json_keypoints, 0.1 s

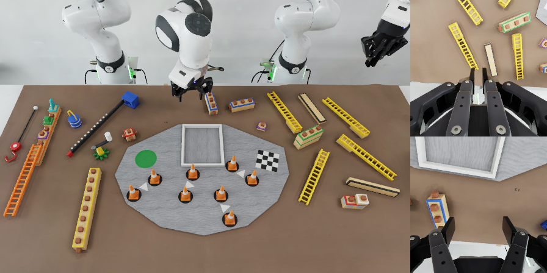R 316 -53 115, -17 -7 -98, 16 -99 4, 71. L 355 503 316, 0 0 -100, 6 -100 0, 14. Camera 1055 -45 890, -59 4 -81, 3 100 3
{"right": {"points": [337.0, -45.5, 232.6, 309.0, -8.3, 112.9, 323.7, -98.4, 116.4]}, "left": {"points": [355.1, 502.4, 435.9, 355.7, 486.2, 315.8, 353.6, 519.7, 316.0]}}

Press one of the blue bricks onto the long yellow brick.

{"right": {"points": [336.3, -34.8, 228.1, 304.4, 5.2, 110.3, 319.1, -84.8, 111.1]}, "left": {"points": [355.1, 502.4, 435.9, 355.7, 486.5, 315.8, 353.6, 519.5, 316.0]}}
